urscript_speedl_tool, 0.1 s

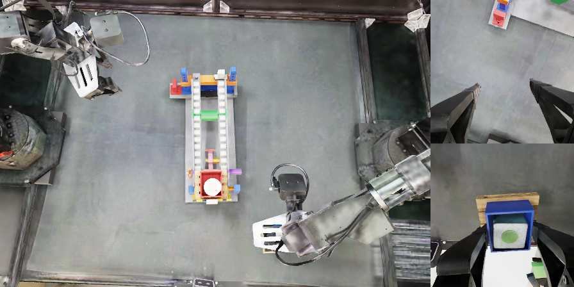R 150 700 4, -3 100 -1, 100 3 4, 48. L -213 610 334, 38 91 15, 39 -1 -92, 61. Camera 784, 1 96 29, 100 -1 0

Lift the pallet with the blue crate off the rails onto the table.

speedl(in_tool([-0.009, 0.018, 0.038, 0.04, 0.00, 0.00]), a=5) # right
rq_move(246) # right
speedl(in_tool([0.000, 0.000, 0.000, 0.00, 0.00, 0.00]), a=5) # left
rq_move(39) # left
